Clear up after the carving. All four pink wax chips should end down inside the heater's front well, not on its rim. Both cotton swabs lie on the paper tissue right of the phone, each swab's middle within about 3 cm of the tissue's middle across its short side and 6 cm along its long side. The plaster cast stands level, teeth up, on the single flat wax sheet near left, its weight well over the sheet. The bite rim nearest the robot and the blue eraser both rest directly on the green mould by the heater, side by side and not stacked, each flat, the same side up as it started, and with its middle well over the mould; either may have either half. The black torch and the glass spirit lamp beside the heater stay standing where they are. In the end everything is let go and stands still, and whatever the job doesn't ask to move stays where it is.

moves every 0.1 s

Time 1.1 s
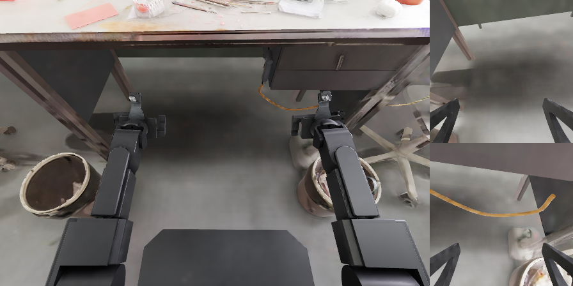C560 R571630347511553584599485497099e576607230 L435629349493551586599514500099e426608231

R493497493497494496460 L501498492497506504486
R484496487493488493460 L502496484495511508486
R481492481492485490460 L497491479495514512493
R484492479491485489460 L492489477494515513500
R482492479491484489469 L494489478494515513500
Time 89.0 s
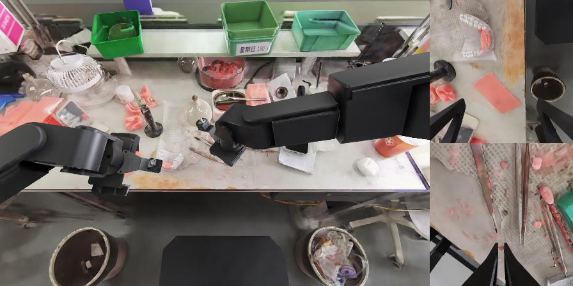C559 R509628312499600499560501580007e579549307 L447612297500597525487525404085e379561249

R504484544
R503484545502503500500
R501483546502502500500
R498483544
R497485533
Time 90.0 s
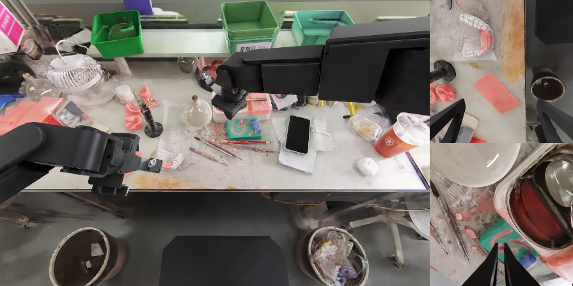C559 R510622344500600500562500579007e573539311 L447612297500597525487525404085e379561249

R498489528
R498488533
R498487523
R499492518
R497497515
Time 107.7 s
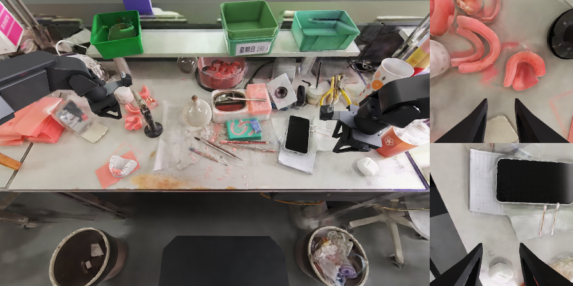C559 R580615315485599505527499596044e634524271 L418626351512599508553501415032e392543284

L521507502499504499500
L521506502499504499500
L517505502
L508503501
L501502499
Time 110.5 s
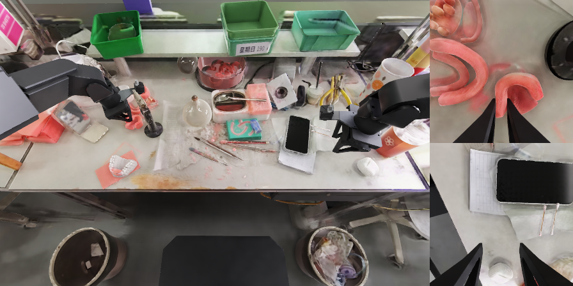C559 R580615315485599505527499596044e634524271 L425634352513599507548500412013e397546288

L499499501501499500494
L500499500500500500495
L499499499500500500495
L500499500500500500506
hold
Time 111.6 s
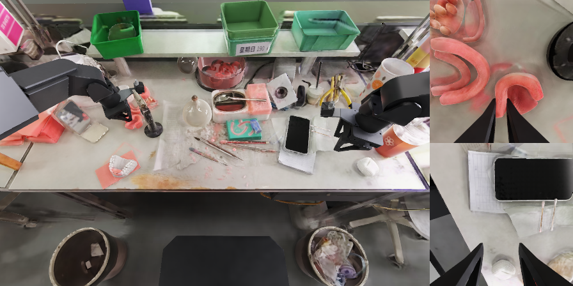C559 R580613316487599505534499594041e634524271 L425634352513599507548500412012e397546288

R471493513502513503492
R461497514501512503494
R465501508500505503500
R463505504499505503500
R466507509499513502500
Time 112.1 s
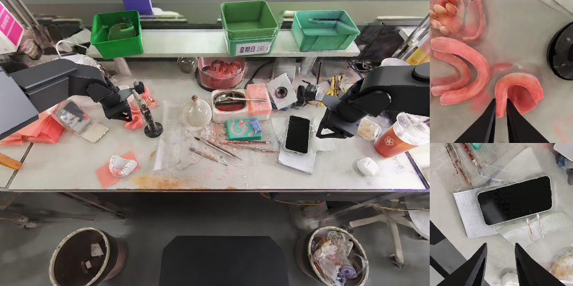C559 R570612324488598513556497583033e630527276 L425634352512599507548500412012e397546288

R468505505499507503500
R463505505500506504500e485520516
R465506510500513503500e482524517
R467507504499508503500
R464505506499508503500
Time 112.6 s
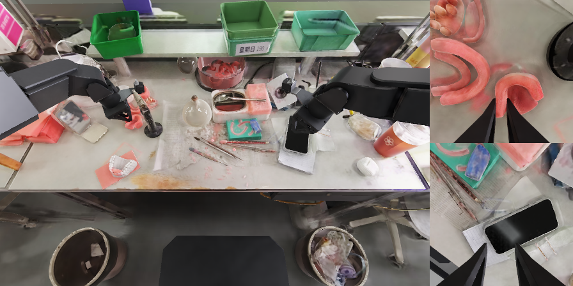C559 R557614329488598517571497570033e623535284 L424634352512599507548500412012e397546288

R467505511500514502500
R468506506500508503500
R464507505499508503500
R468508511499515502500
R470506508499509503500
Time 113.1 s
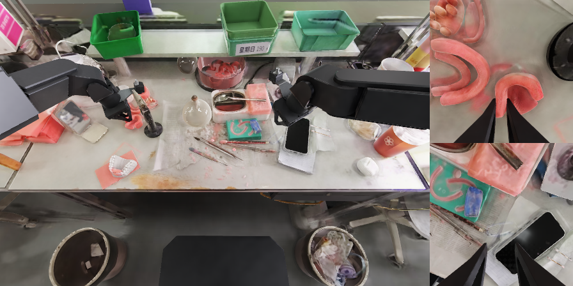C559 R545616336490597522585497552033e613541292 L425634352512599507548500412012e397546288

R467507504499506503500
R475508507499509502500
R472508507499508502500
R476506502499504502500
R482507501499504502500e486516503
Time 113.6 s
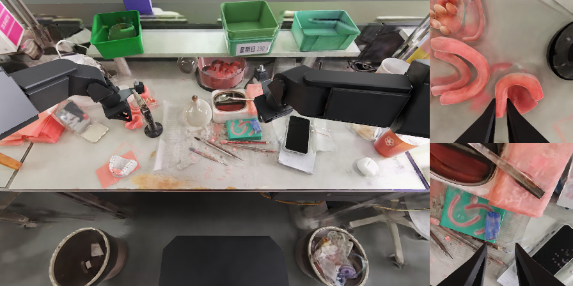C559 R536618340491597524591498541033e604547297 L425634352512599507548500412012e397546288

R487509502499507501500e487517502
R484511501499506501500
R483508500499504502500
R488504501500503501500
R492507499
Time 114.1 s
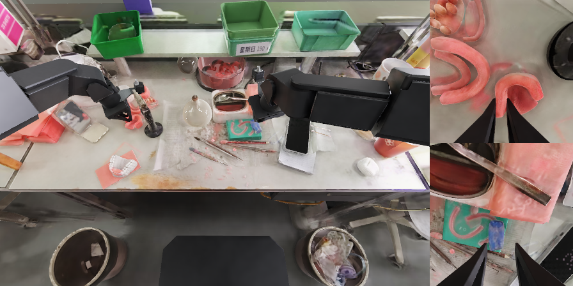C559 R533620342493597524595499531033e600551297 L425634352512599507548500412012e397546288

R491509498
R492511497
R493511497
R493507497
R493505496
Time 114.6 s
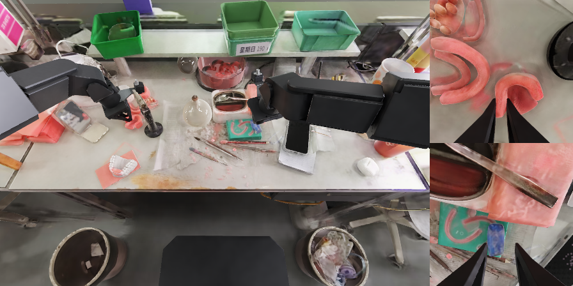C559 R533623342493597524595499531033e599553297 L425634352512599507548500412012e397546288

R492503497
R492503497
R492503497
R492503497
R494502497
R498501499
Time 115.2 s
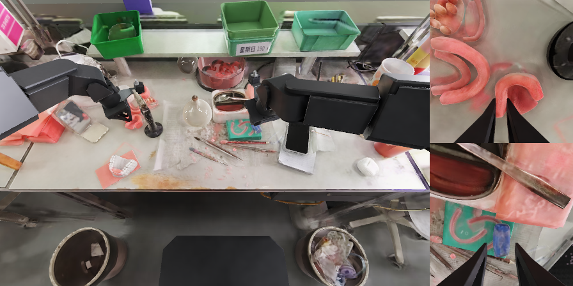C559 R531624341492597524595500532033e598554298 L425634352512599507548500412012e397546288

hold
hold
R500503500
R501507500
R501510499
R500510499
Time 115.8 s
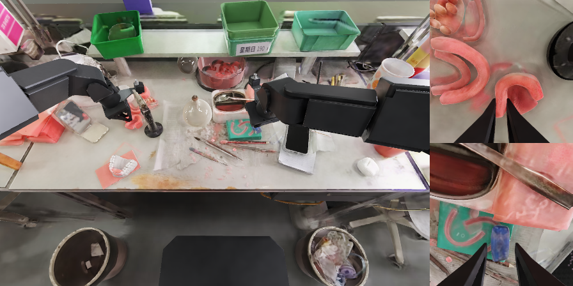C559 R532626341492597524595500532033e598555297 L425634352512599507548500412012e397546288

R499507500
R499506501
R500507500
R500505499
R499505499
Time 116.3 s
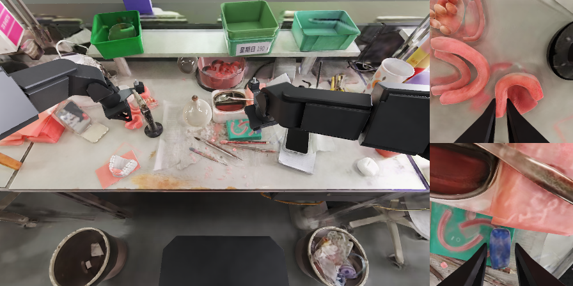C559 R532629341492597524595500532033e597557296 L425634352512599507548500412012e397546288

R499504501
R499503500500500501495
R499501500500500501495
R500500499499500500492
R500499500500500500492
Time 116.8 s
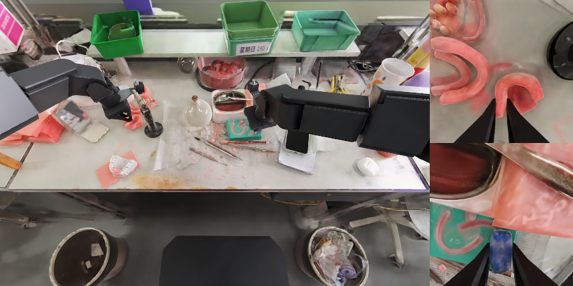C559 R532631341492597524595500532025e597557296 L425634352512599507548500412012e397546288

R500499501500500500492
R500499501500500500492
R500499501500500500495
R500499501500500500495
R500499501500500500506
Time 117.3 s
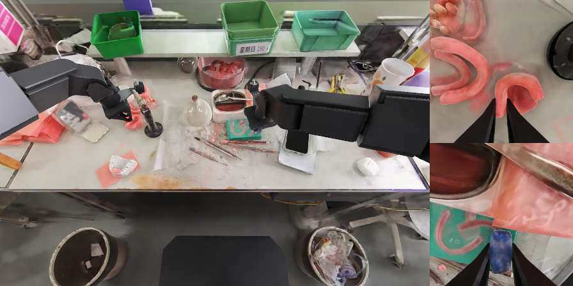C559 R532631341492597524595500532024e597557296 L425634352512599507548500412012e397546288

hold
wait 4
R500496500
R500492500
R497492501500505500500
R495491502501510500500
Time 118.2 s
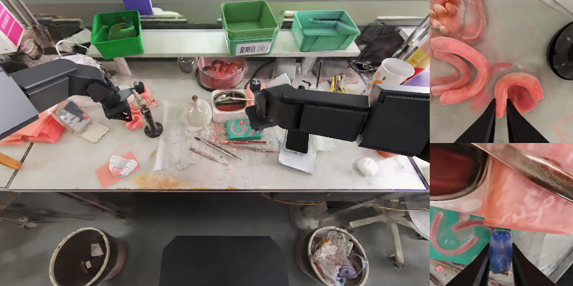C559 R533630341495597524597498526024e596558296 L425634352512599507548500412012e397546288

R488493502501511502500
R485497499500511502500
R491504496499507502500
R494510493
R501509495498501500514
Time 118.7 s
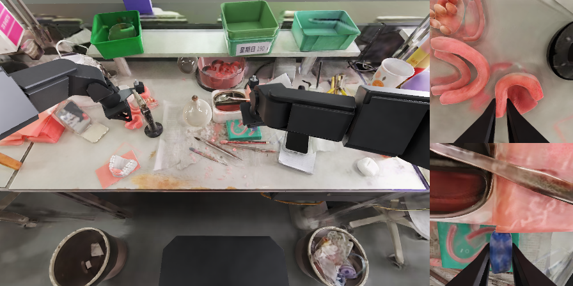C559 R529629342497597526599499514026e592560297 L425634352512599507548500412012e397546288

R501504497499500500510
R499501497499500501505
R499501497
R499501497
R499501497
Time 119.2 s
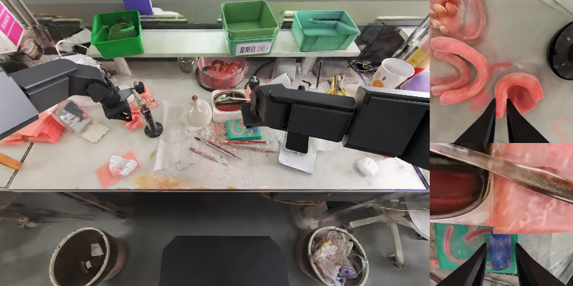C559 R530630342497597525599500514034e592560297 L425634352512599507548500412012e397546288

R499501497
R499501497
R500501498
hold
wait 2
R501492499 L500490500
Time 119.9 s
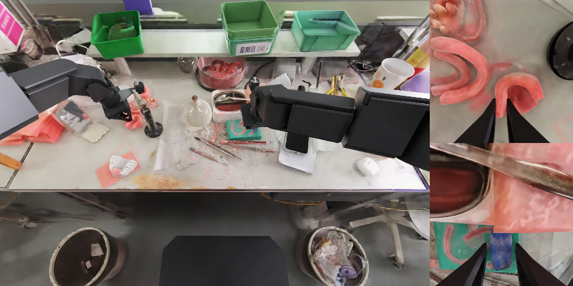C559 R529630342497597525599500513034e592560297 L425634352512599507548500412012e397546288

R500484499 L500481500
R503480500501496500500 L499469500
R509478502502493499500 L490459501
R514482505502495498500 L486468502503498500500
R522485500501490498511 L484473496
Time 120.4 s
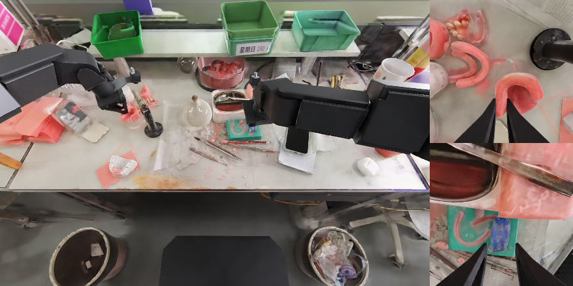C559 R529624339493597523597502523036e597556297 L426622351512599506547500412012e392541285

R527485493500484498511 L483474488500498500500
R541484491501485497507 L473475481501497500500
R543485491501486497500 L467479479502496500500
R528489493501490498500 L475487482501496500500
R526490494502489498500 L479492478501496500500
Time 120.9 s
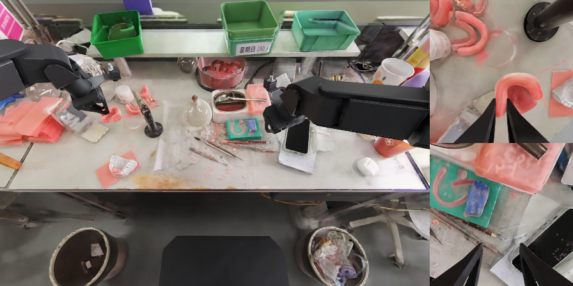C559 R542621332488598518589502546044e612548290 L416614344511599508551501414012e383536276

R527489492501484498500 L481496471500497499500
R529489497502491497500 L481497473
R533489500503491496500e523486483 L486497472500496500500e483498472
R529489493502483497500e524484481 L499496468500495500500e484498469
R525492495501491498500 L501498471
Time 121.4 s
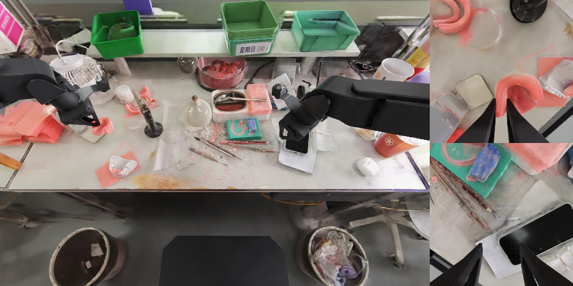C559 R550618326485598514574501567044e621542285 L413614333512599508555501417012e377535266

R529492499502495497500 L505498473500499500500
R522490498502489498500 L513498474501497499500
R527490497502488498500 L517500463
R533491498502490497500 L519502465499498500500
R531491497502490496500 L523501470
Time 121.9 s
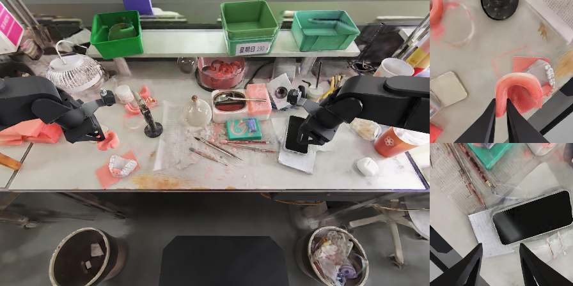C559 R561616321483598510558502581044e628536277 L422614320511599510560501420012e373535258

R530491498502490497500 L527501469499499500500
R523493502502494497500 L515500478
R526494502502495496500 L517501482499499500500
R526493498501491497500 L521502486500496501500
R533492497501492497500 L534503483499499500500
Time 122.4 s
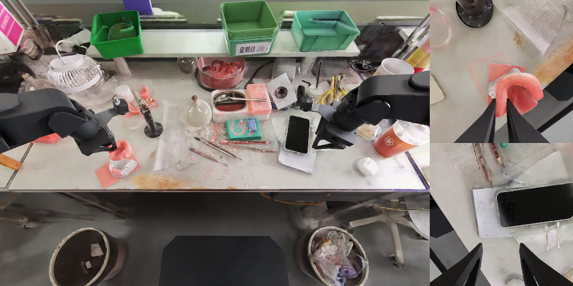C559 R567614317482598506544502590044e632531273 L430614313510599511565502424012e373537257

R533495499502492497500 L543503488499500499500
R529497500502491497500e509493486 L552504497500501497500
R526498499501491497500 L554504499499502497500
R520498503502496497500 L536504498499502498500
R516504502501500497500 L535503503e516520517
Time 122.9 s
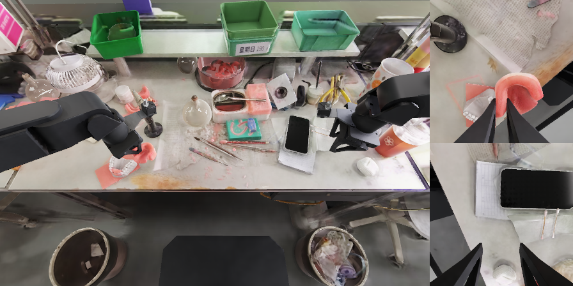C559 R577613314483599504528501596044e636528268 L447615311509599510567501426012e380546266

R512506501501499498500 L535502508500500500500
R513508501 L548502511500500497500
R511507500 L535500509
R510504500 L529500512501499499500
R509502500 L530500517501497500500e525506528
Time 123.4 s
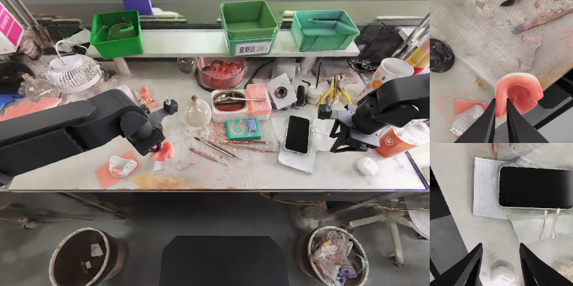C559 R578615315483598504527500596044e636529268 L461616314509599509570500429012e388553274

R509502501 L545499520501499498500e533507536
R509502501 L531499512
R509502501 L529502510500500500500
R507502500 L531503513499497501500
R505501500 L544501517e537502533
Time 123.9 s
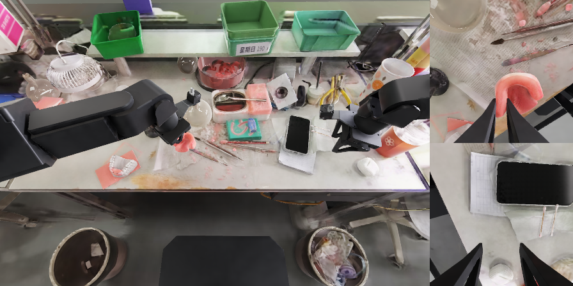C559 R579615315484599505527500596044e636529268 L476616320509599510572500431012e400556285

L533499513e527494527
L526500512500499500500
L530502514500497500500
L544502515500499499500
L532499511e530492523
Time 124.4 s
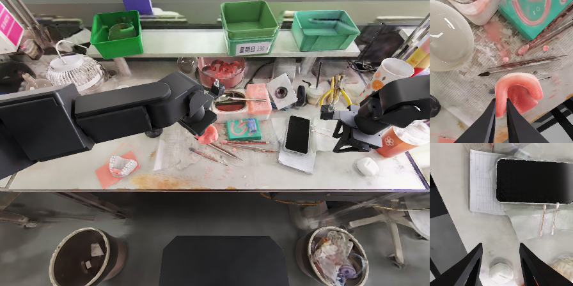C559 R580615315485599505527500596044e636529267 L490616326511599511574499433012e413557295

L528500512500499500500e529488522
L528500516500498502500
L542501517
L543502517500499500500
L537503521500497500500
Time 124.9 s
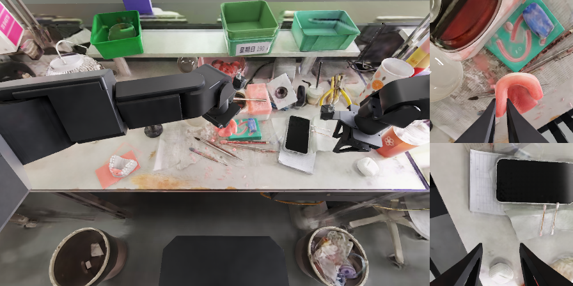C559 R580615315485599505527500596044e636529267 L504616333510599511576500435012e427555303

L525503516e530490514
L518506515e524489511
L511507521502500502500
L511513519
L511516511
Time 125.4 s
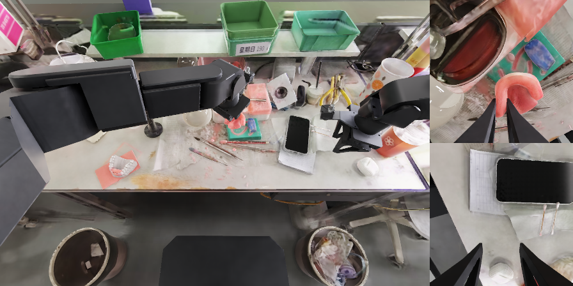C559 R580615315485599505527500596044e636529268 L510620341510599513577501437012e436553307

L507512504
L506513499
L508514496
L508514496
L508510495
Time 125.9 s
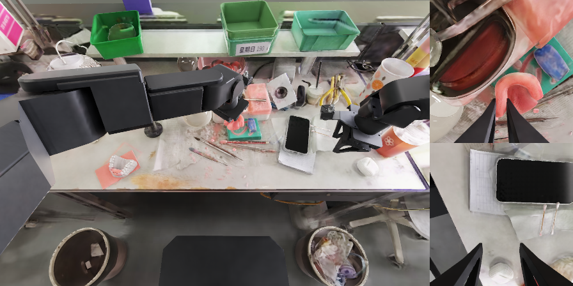C559 R580615315485599505527500596044e636529268 L510624343509599512578501438012e438554306

L508508496
L508509497
L508511496
L508512495
L508508496499501500514
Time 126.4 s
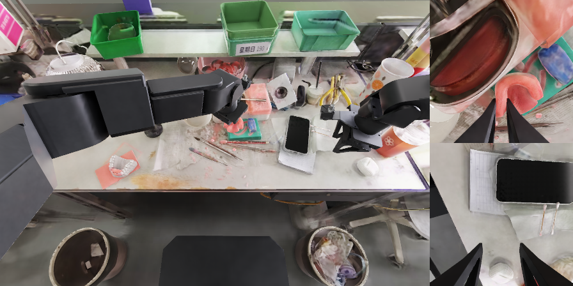C559 R580615315485599505527500596044e636529268 L510627343509599512578500438014e439556306

L508505496499501500514
L508503497500501500510
L509502497
L509503496
L507502497
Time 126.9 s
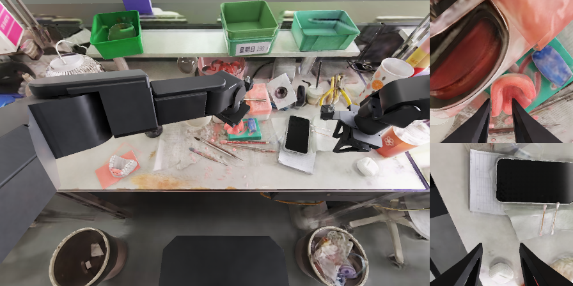C559 R580615315485599505527500596044e636529268 L512628342509599512577500437025e440556306

L502502499
hold
hold
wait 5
L499492500
L499484501
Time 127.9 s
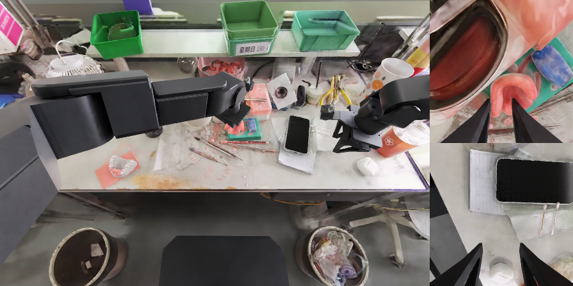C559 R580615315485599505527500596044e636529268 L511628341508599511578500437025e440556306

L500480498500500500500
L500477497500500500500
L501483486498499501495
L500488477496497503495
L503494468495498503495
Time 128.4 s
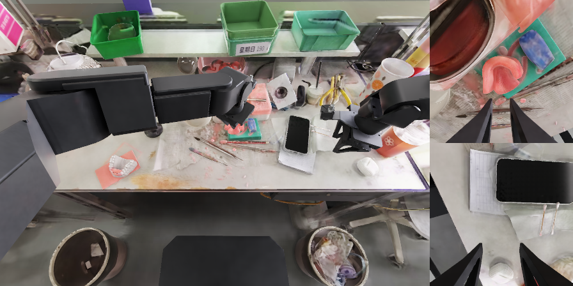C559 R580615315485599505527500596044e636529268 L512623335503600507581501441020e441554307

L506498464495499502500
L507499473497501501500e506493504
L508506475496501501500e509493504
L504506482497500503500
L504502490
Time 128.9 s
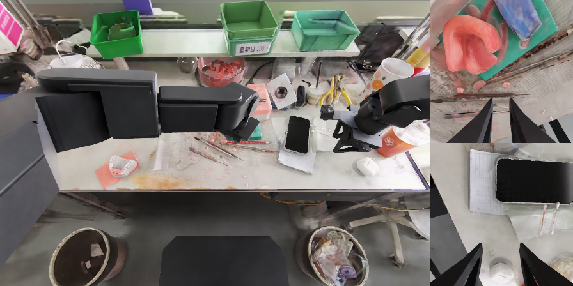C559 R580615315485599505527500596044e636529268 L513626324499600501583501444019e444554308

L503507492
L501511494e504500501
L501514494e505500501
L499509498
L500503502
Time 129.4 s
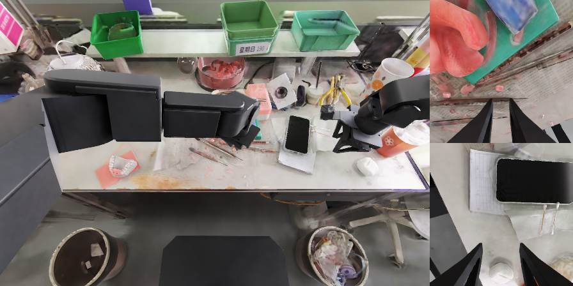C559 R580615315485599505527500596044e636529268 L514630322500600500582500443019e445555308

L499504501
L499506500
L499508499
L500508499
L500507500
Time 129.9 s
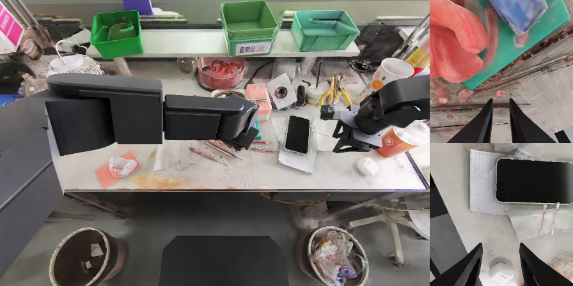C559 R580615315485599505527500596044e636529268 L514633322500600499582500443019e446556307

L500504500
hold
hold
hold
L500501501
L500502502
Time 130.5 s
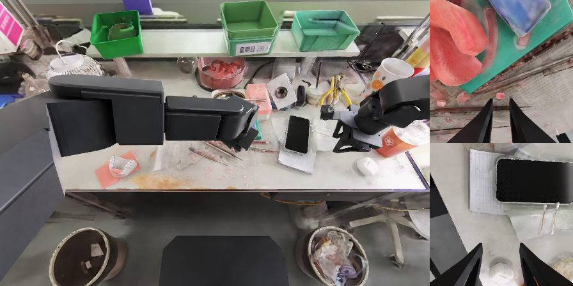C559 R580615315485599505527500596044e636529268 L514634322500600499582500443019e446557307

L499503502
L500503501
L500503500
L500503499
L500501499
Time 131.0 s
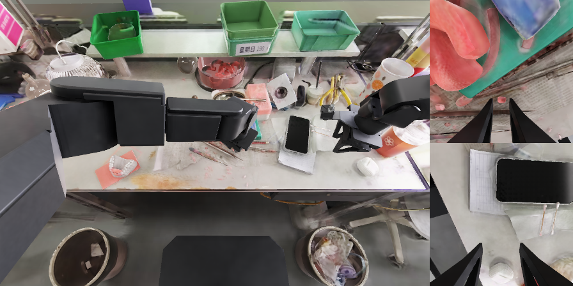C559 R580615315485599505527500596044e636529268 L514635322500600499582500443019e446558307

L500500500
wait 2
L500501501
L500503501
L500505500
L500507499
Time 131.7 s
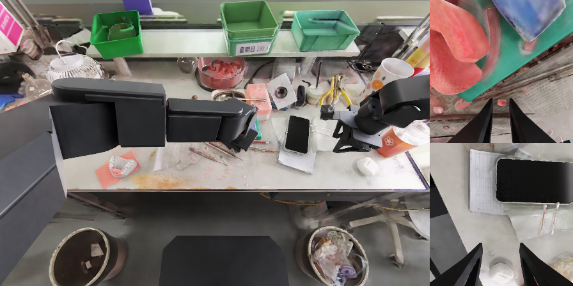C559 R580615315485599505527500596044e636529268 L514636322500600499582500443019e446558306

L500506499
L500505499
L499504500500500500495
L498503499500500500495
L499503499500500500493
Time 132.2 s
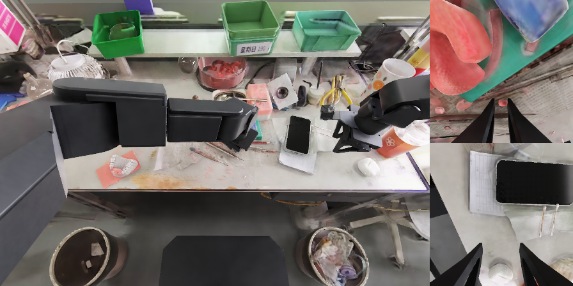C559 R580615315485599505527500596044e636529268 L514636323500600500582500443014e447558306

L499503498500500500494
L499503498500500500495
L499503497499500500495
L499503497499500500495
L499503497499500500495
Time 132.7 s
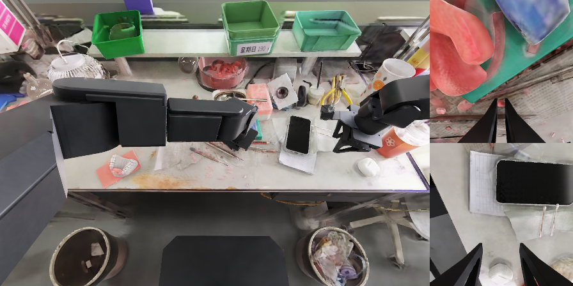C559 R580615315485599505527500596044e636529268 L514636323500600500582500443008e447558306

L499503496499500500506
L499504496
L499504497
L499504497
L500500500500500500500
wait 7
L500492500
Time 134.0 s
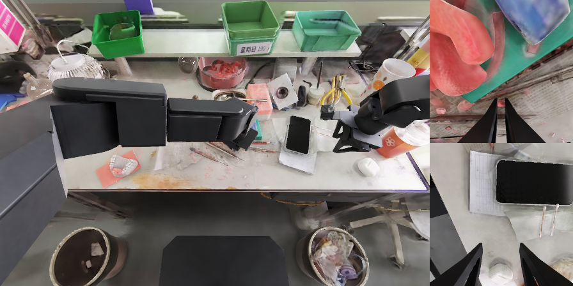C559 R580615315485599505527500596044e636529267 L514636323500600500582500443008e447557307

L500483500
L500471504
L501461509
L497463518
L495467523
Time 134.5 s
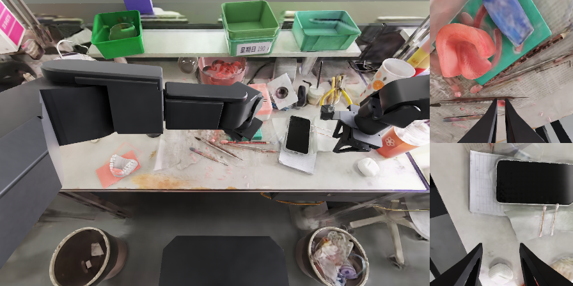C559 R580615315485599505527500596044e636529268 L515625325499600500581501441008e447551309

L491477532
L489484540
L486491535500495501500e498480506
L487493536500495500500e501481505
L490494540
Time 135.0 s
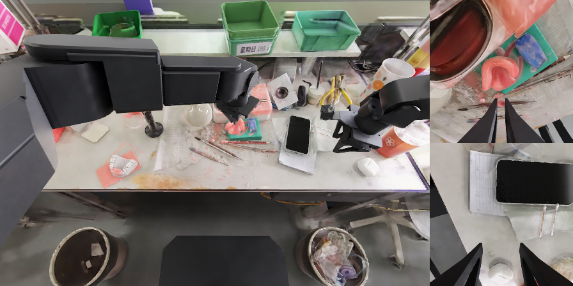C559 R580615315485599505527500596044e636529268 L513620339501600499581499441008e447544312

L491497537501497501500
L495497533501497501500
L497496528
L497496526
L496495518
